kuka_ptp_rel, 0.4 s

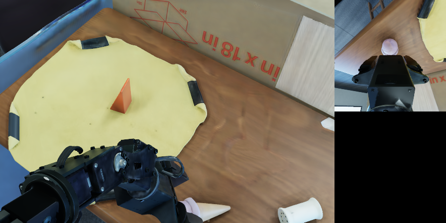R joints 6 -31 61 -33 39 -114, 198 -41 64, 40 -31 -87, 62 79 0, 55. Camera 13 -152 549, 47 35 -81, 59 -81 0

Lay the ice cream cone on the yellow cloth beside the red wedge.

PTP_REL {A1 -1.34, A2 4.68, A3 1.72, A4 -4.30, A5 -6.14, A6 5.23}
GRIP(56.0)
